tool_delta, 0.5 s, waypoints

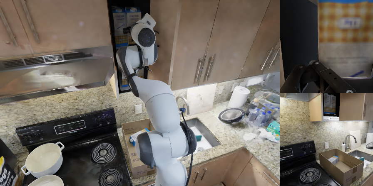R -35 207 951, -16 11 98, -99 1 -16, 67. Camera 1198, 0 57 82, 100 1 0

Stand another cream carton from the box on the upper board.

R508495495501501502461
